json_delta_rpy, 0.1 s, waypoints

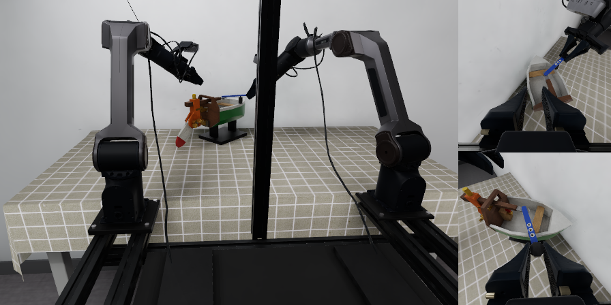R 503 -42 175, 35 61 -71, 87 -49 1, 22. L 518 153 222, 42 -71 -56, -86 -51 1, 25. Camera -560 126 375, 92 -8 -37, -8 -100 0

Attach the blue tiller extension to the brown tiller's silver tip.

{"right": {"position": {"x": -0.3, "y": 0.0, "z": -1.0}, "rotation": {"roll": 0.8, "pitch": -0.9, "yaw": 0.1}, "grip": 0.00}, "left": {"position": {"x": 0.2, "y": -0.2, "z": 0.1}, "rotation": {"roll": -0.2, "pitch": 0.1, "yaw": 0.2}}}
